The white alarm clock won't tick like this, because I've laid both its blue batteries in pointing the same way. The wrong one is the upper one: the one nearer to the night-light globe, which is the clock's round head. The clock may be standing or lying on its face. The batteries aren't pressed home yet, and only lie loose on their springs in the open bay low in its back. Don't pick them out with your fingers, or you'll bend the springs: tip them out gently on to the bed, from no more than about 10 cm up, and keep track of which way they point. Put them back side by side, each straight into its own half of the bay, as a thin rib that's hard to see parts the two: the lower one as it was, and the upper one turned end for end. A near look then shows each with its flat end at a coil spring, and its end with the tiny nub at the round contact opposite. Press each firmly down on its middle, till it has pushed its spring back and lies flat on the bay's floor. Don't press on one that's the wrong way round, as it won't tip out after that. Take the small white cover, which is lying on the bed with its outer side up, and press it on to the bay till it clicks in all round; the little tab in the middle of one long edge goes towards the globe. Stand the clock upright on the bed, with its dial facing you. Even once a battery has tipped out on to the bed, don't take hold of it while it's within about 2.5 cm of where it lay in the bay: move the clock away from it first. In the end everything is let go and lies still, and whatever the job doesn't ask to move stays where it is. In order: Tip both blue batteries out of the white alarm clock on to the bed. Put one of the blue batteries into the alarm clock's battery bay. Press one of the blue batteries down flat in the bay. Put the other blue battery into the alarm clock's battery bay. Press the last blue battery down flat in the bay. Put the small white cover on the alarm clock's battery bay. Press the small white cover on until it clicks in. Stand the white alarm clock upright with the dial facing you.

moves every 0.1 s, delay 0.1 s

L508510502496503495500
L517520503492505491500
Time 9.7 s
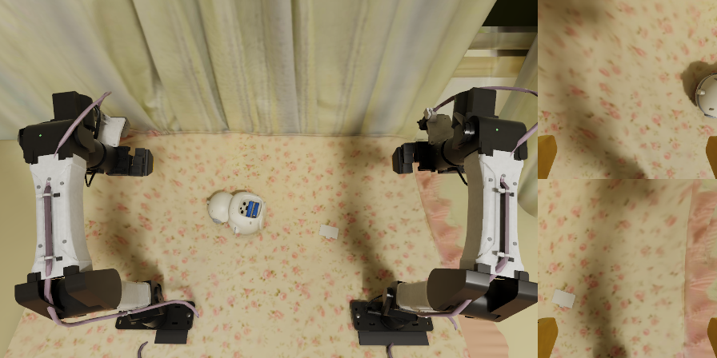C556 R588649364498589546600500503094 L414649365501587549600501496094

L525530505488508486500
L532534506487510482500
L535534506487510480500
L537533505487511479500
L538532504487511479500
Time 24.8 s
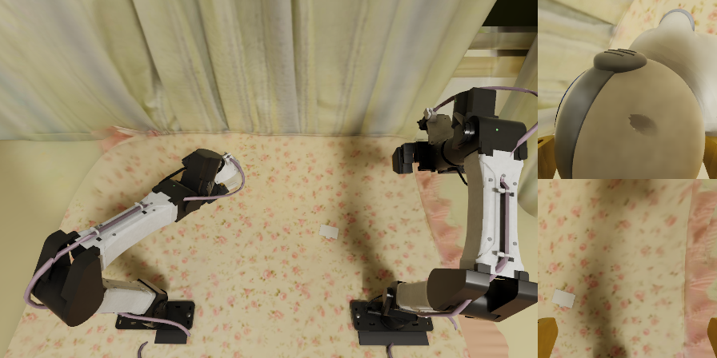C556 R588649364498589546600500503094 L459682382499561579555566450087

L508471491502480471490
L509473490502481472490
L509474490501481472490
L509476489501481472490
L511477489500481471490
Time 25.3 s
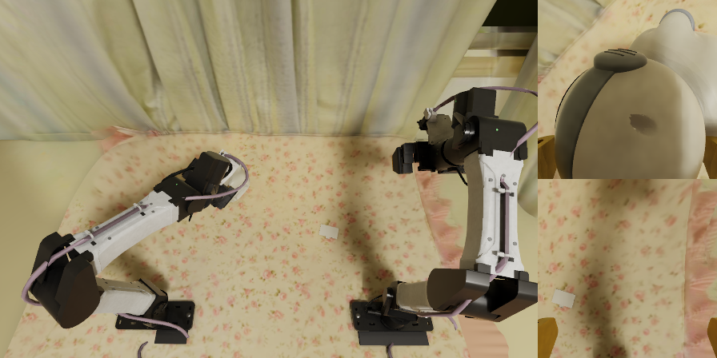C556 R588649364498589546600500503094 L462682376499568573580545459087

L512479488499482471490
L513481488499483470490
L514482488499483470490
L514484487498483471490
L513488486496483472490
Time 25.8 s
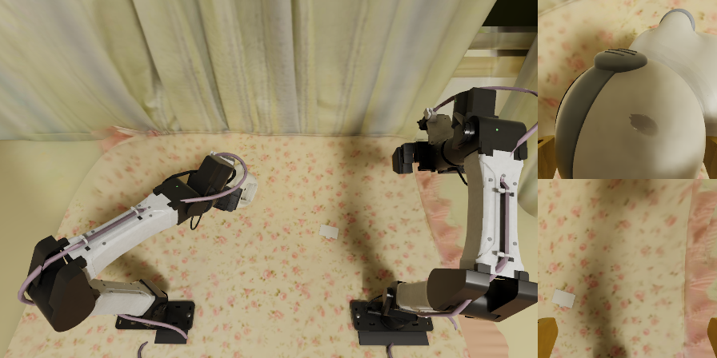C556 R588649364498589546600500503094 L465683370506573568595516474087

L513491485496483472490
L513493485495484472490
L511496483494484473490
L510502481493484474490
L510506480492484475490
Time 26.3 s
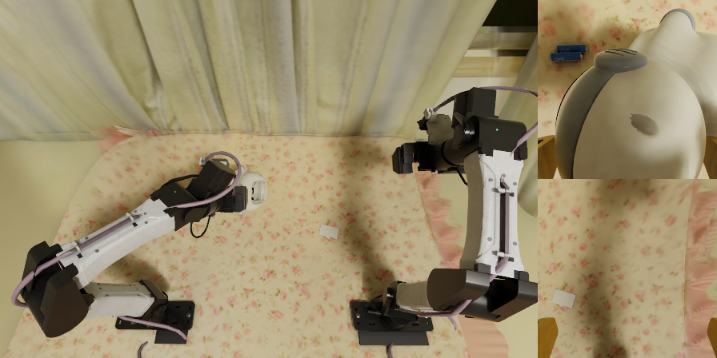C556 R588649364498589546600500503094 L469683364515575564599488491087

L511507481492484475490
L511506482493484474490
L511508482493484474490
L511509482492485474490
L511512482491485475490
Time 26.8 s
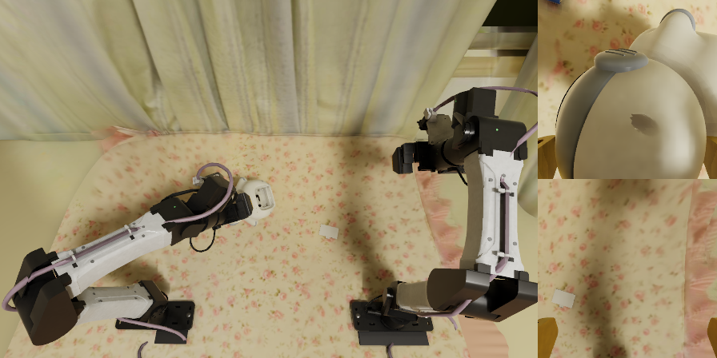C556 R588649364498589546600500503094 L473689357525576560592461511087

L511513482491485475490
L511514482491485475490
L511514482491485475490
L511514482491485475490
L510515482490484476490
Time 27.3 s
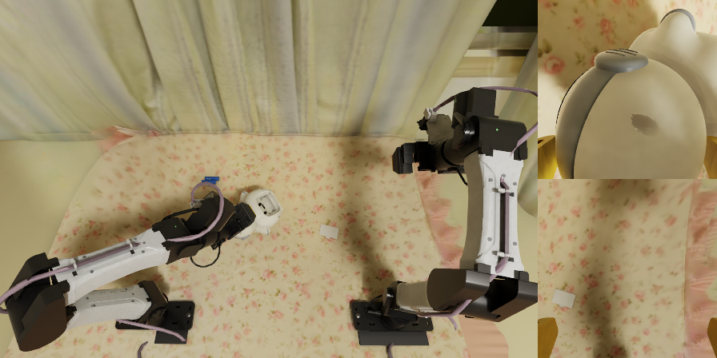C556 R588649364498589546600500503094 L477698349537573557574439530087

L509515484490485478490
L507513487491487480490
L505509491494489484490
L503507495496492488490
L502505498498494492490
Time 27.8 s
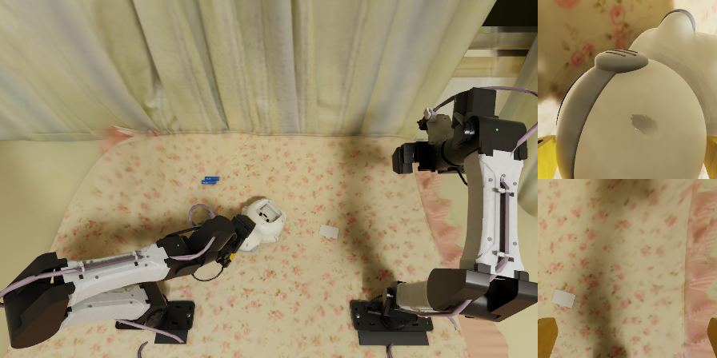C556 R588649364498589546600500503094 L480706343546570556552429546087

L501504500499495495490
L500503500500497497490
L499504502500497498490
L498506503
L499507503
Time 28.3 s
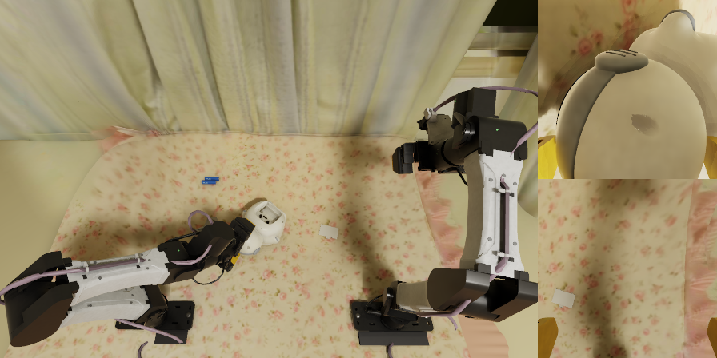C556 R588649364498589546600500503094 L481708342548568556546426550087

L498508503
L498505503
L498503502
L497502502
L497502502
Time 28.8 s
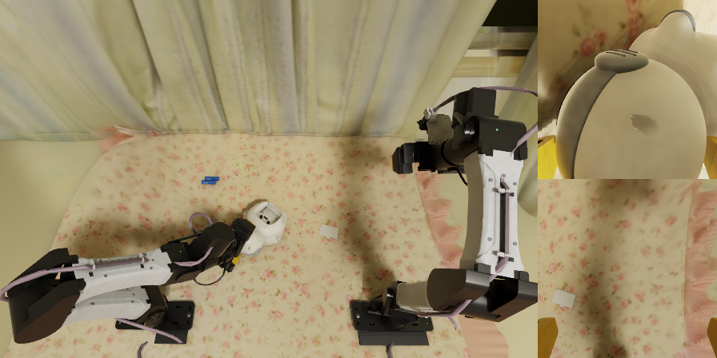C556 R588649364498589546600500503094 L481710342549567556545426550087

L497503502
L497502502
L497502502
L497502502
L497502502
L497502502
L497502502
L497502502
L497502502
L497502501501499501514
L498502501501499501508
L498502501501499502507
L497503499
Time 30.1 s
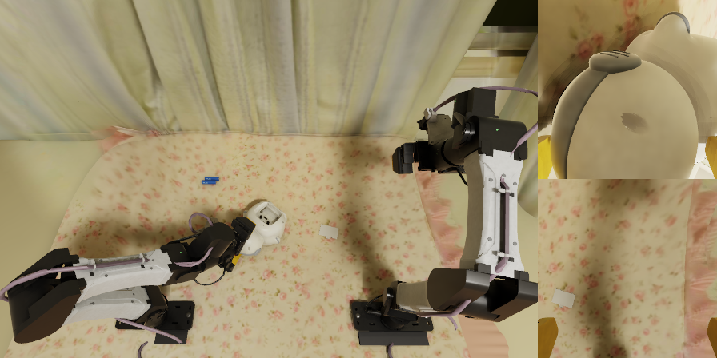C556 R588649364498589546600500503094 L481710343548566558544425549093

L498503499
L499503498
L493493491
L488483485
L487469482
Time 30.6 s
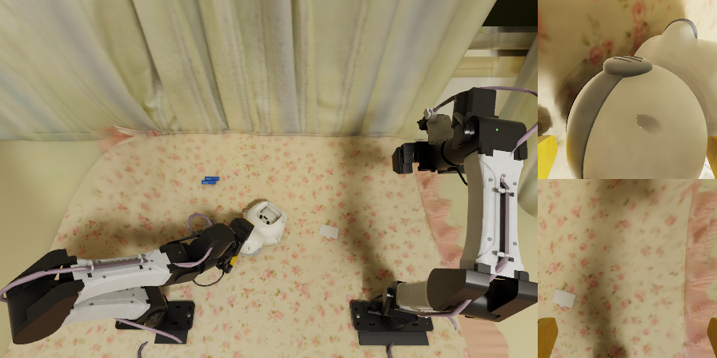C556 R588649364498589546600500503094 L477710340545569557547428551094

L489461483501501496500
L489461498498497497500
L488464512495493499500
L488473527492490502500
L489483532488490504500
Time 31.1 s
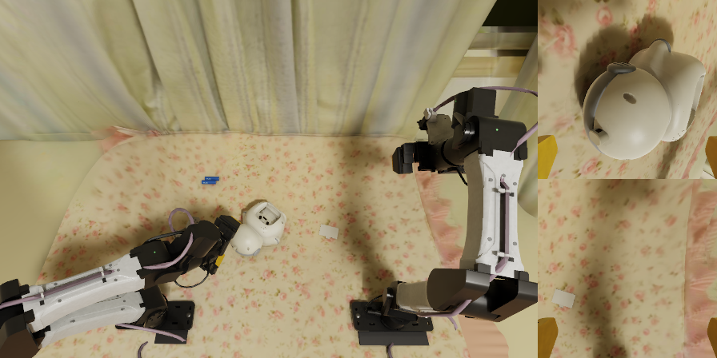C556 R588649364498589546600500503094 L470699340540571558545430555094

L494491523489494503500
L495491523489495502500
L493490526488494503500
L496488525491495502500
L495489526490495502500
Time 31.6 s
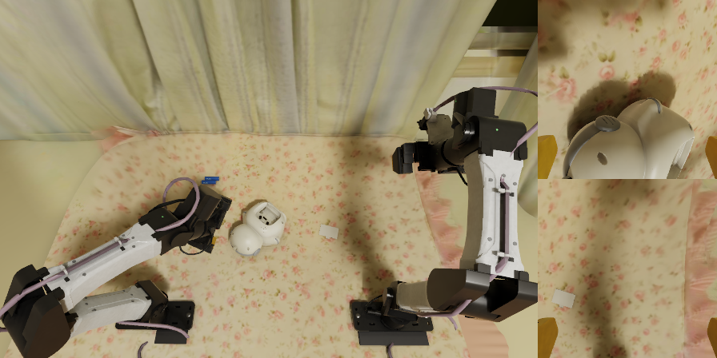C556 R588649364498589546600500503094 L463697353522583552539444573094

L492490528488494503500
L494490526491495503500
L495490528491494503500
L492490530489492504500
L493491528491493502500
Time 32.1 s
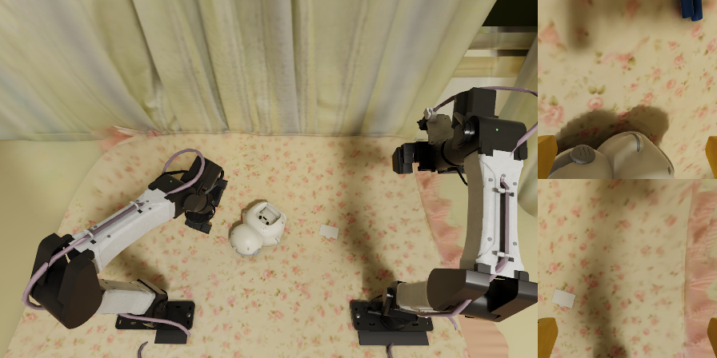C556 R588649364498589546600500503094 L457695365507592539532461586094

L492492529491492502500
L489491531489490504500
L492492528491492503500
L490493530492491503500
L487491532490489505500
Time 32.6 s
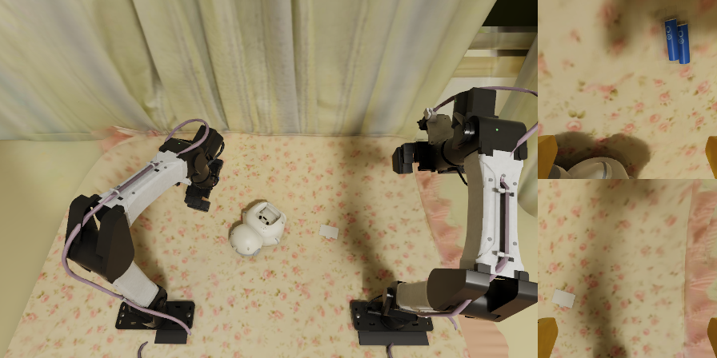C556 R588649364498589546600500503094 L453694376497596527524474593094

L488492531492489504500
L487495532492488505500
L485493532490487506500
L487494530493489505500
L493511522496493501500
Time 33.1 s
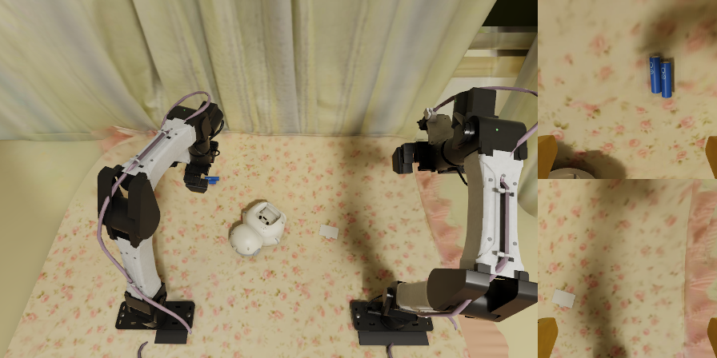C556 R588649364498589546600500503094 L448691389486598512512490599094

L498523510495496498500
L500530505494498496500
L502532502493499495500
L502531497492499494500
L503522495492500495500
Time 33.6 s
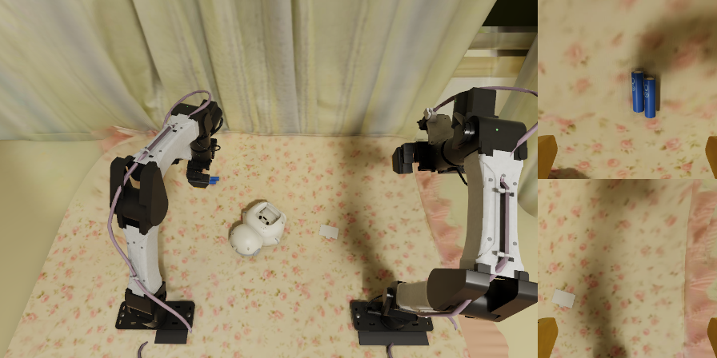C556 R588649364498589546600500503094 L446699395485598509507492599094

L503520495493500495500
L504519495493501496500
L503519495493501496500
L502519495493501496500
L502518495494501496500
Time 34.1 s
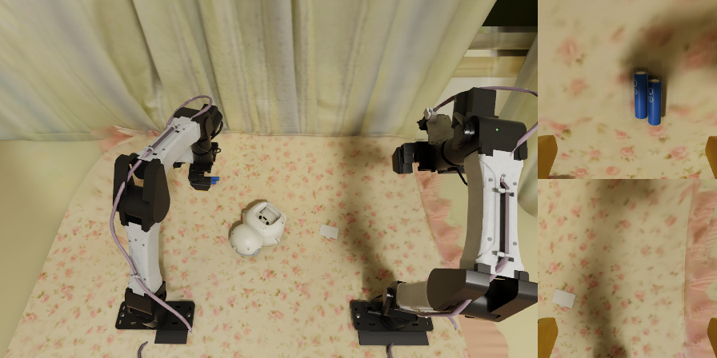C556 R588649364498589546600500503094 L447704395488599506507495600094

L502518495494501496500
L502518494493501496500
L502516494493500496500
L502514494494500497500
L502510494495500497500
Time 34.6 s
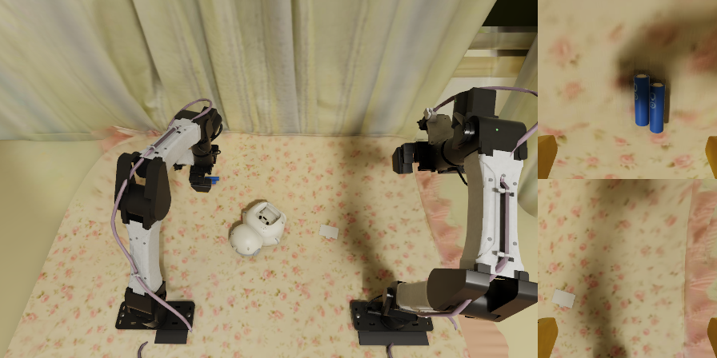C556 R588649364498589546600500503094 L447707396490599504507496600094

L502509494495501497500
L502509493495500497500
L502509493495500497500
L502509493495500497500
L502508494495500498500
L502508494495500498500
L502508494495500498500
L502508494495500498500
L502507494496500498500
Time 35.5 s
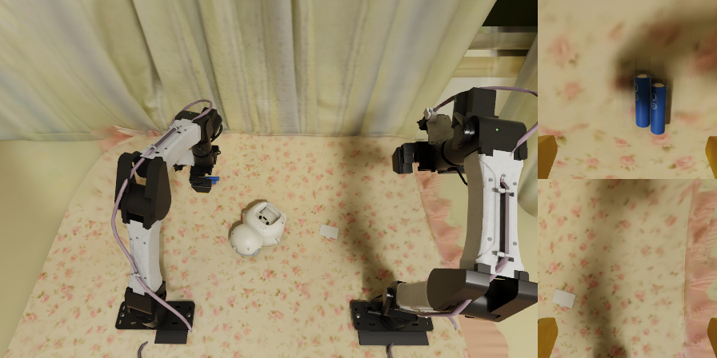C556 R588649364498589546600500503094 L447708396490599504507497600094

L502506496497500498500
L501503496498500498500
L500503496497500498500
L500503496497500499500
L500502497
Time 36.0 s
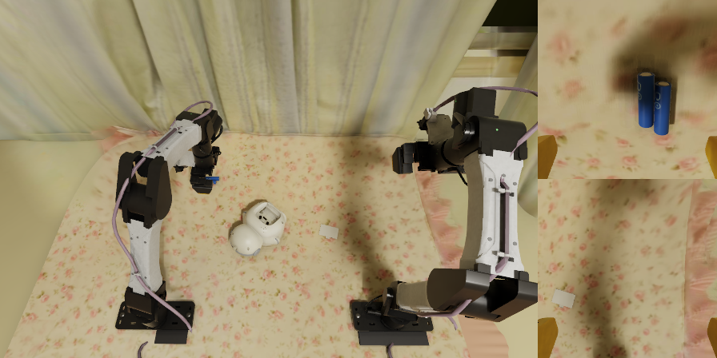C556 R588649364498589546600500503094 L447709395492600502507498600094

L500502497
L500501497
L500501498
L500501498
L500501498
L500501498
L500501498
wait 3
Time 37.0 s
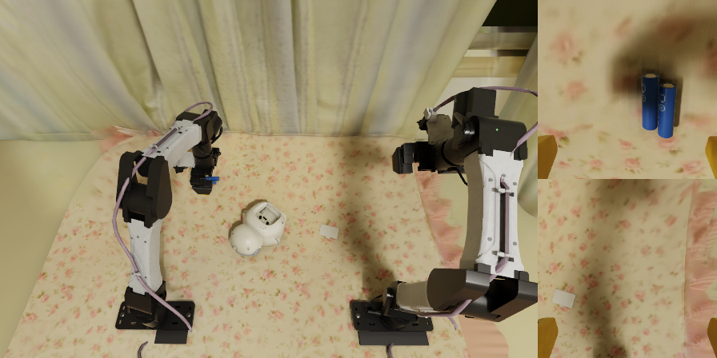C556 R588649364498589546600500503094 L447710395492600501507500600094

hold
hold
L503508504500499497460
L506517507500497495460
L505516505499497496460
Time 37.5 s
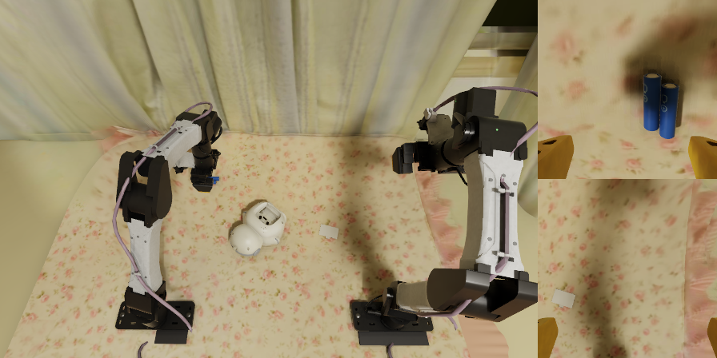C556 R588649364498589546600500503094 L447711395493600500506500600063

L505516502499498497474
L504515502499498497486
L502516501499498498500
L500519497498498499500
L498518496
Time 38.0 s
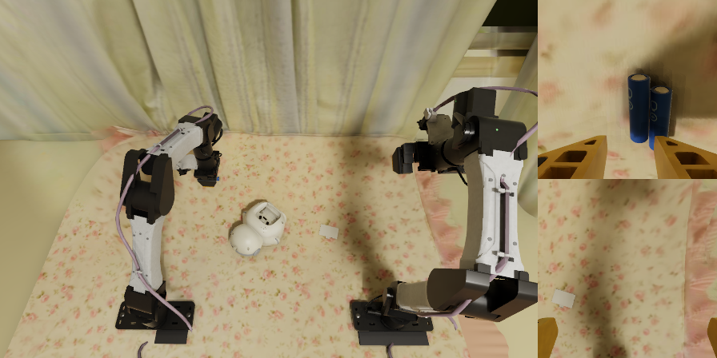C556 R588649364498589546600500503094 L449717398497600500505500600028

L497515496
L497511496
L495510496
L493512496
L491510496
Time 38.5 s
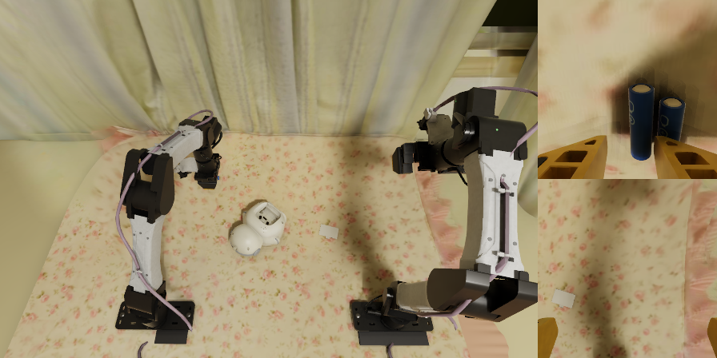C556 R588649364498589546600500503094 L448720397498600500505500600028

L491508497
L494506497
L497506496
L499505496
L499504497
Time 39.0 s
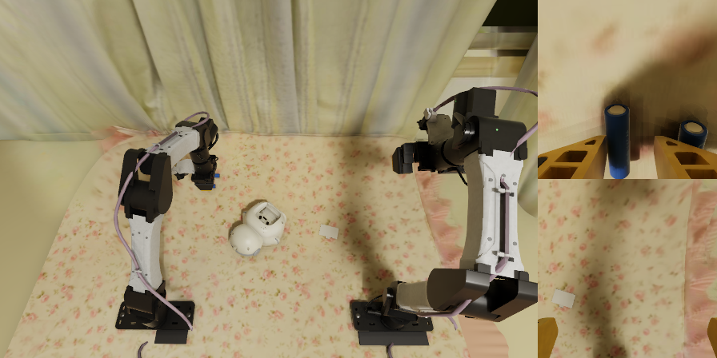C556 R588649364498589546600500503094 L446721397498600499503501600028

L499503497
L499503497
L499503497
L499503497
L499503497
L500502498
hold
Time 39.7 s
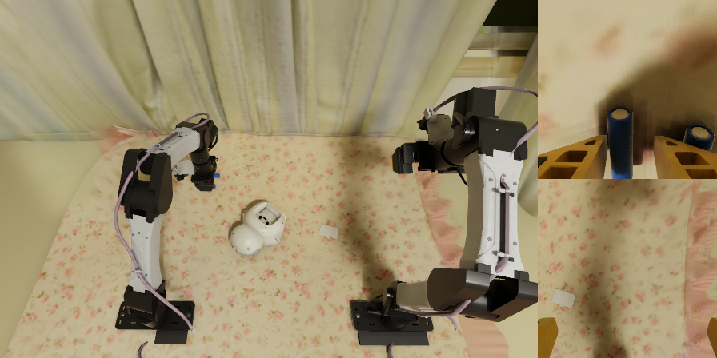C556 R588649364498589546600500503094 L446722397497600498504502600028

hold
L500501499500500500480
L500501499500500500480
L500501496499500501491
L500501496499500501495
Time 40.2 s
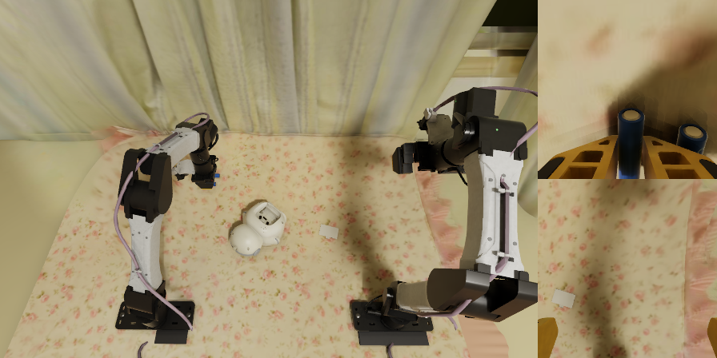C556 R588649364498589546600500503094 L446722398498600500504500600013

L500501495499500501495
L500501495499500501495
L501487498502500500490
L501473501506500499490
L516462497507504499490
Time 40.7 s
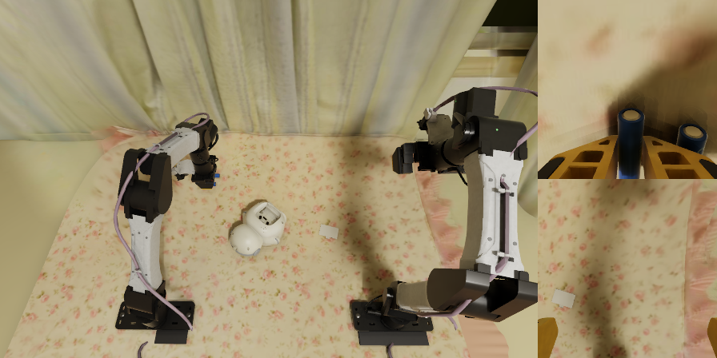C556 R588649364498589546600500503094 L446722397498600500504500600013

L531452494509509499490
L541452490508512500490
L545457489508513501490
L540461492507512501490
L536462492508511502490
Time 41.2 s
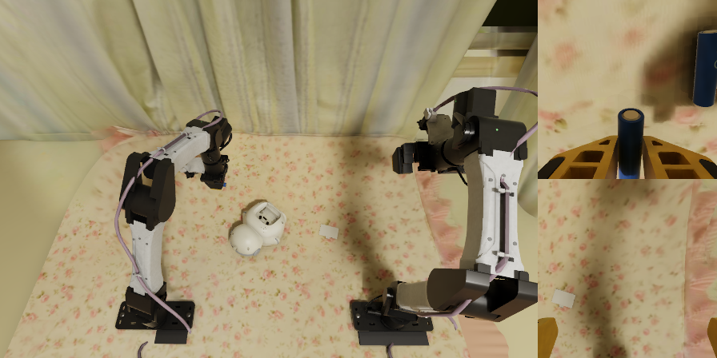C556 R588649364498589546600500503094 L459713391498600501518500598013

L535460491509511502490
L534459489509512501490
L534458488509512501490
L533457487509512501490
L532459486509512501490
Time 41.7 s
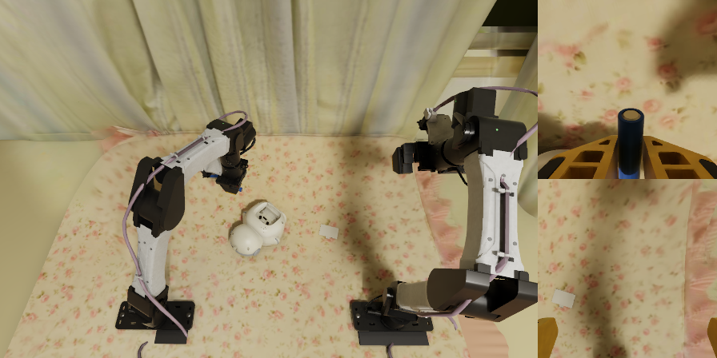C556 R588649364498589546600500503094 L472707384495600502532500595013

L532459483509512500490
L531459481509512500504
L529459480509512500490
L528458479509512499495
L527458477509512499495
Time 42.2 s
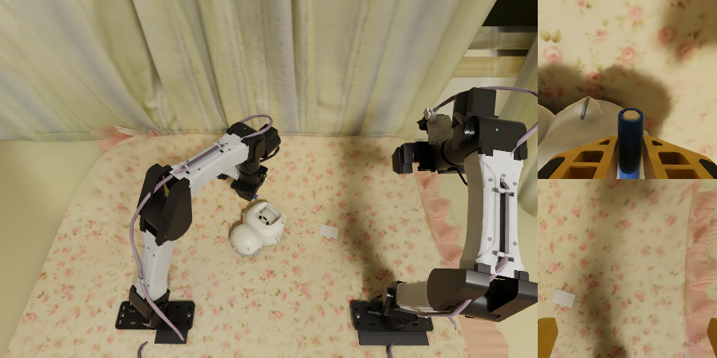C556 R588649364498589546600500503094 L484700374493600503548500588013

L526459477509512499495
L525459475510513499490
L523459474509513498490
L521460474509512498504
L514465485509508497500
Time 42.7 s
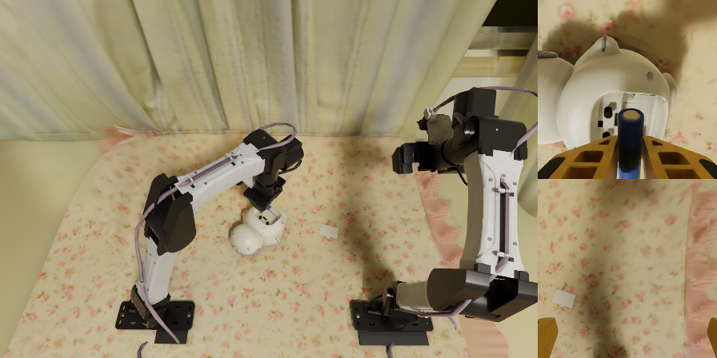C556 R588649364498589546600500503094 L495693361491599506563501578013

L509480497506504496490
L505492504504501497490
L505498505502501497490
L504498504502501497504
L502503503500501499500
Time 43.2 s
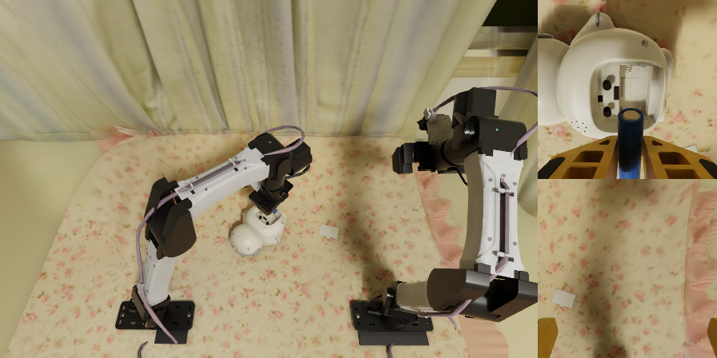C556 R588649364498589546600500503094 L499691359494599509567497574013

L501505502499500499490
L502507502
L502509501498500500504
L502509501
L503510502497500500490
